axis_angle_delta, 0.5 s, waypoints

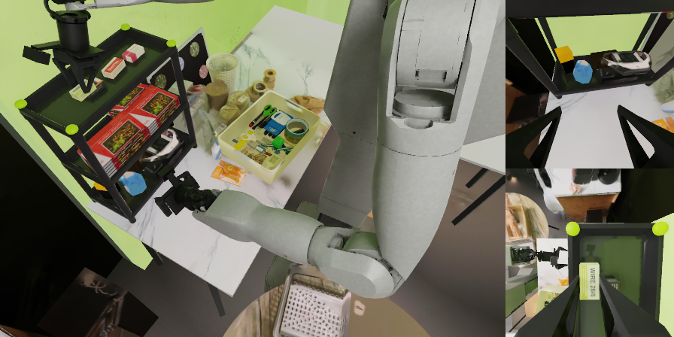R 661 296 513, 0 38 -93, 100 -4 -2, 27. L 517 289 147, 84 -18 -51, -21 -98 1, 89. Camera 47 654 1022, 25 -52 -82, -90 -44 0

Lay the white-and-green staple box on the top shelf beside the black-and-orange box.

right position: 5.2 0.8 -3.8; rotation: -0.04 -0.05 -1.00 4.7; gripper: 1.8
left position: 0.0 0.0 0.0; rotation: -0.31 -0.09 -0.95 0.1; gripper: 9.0
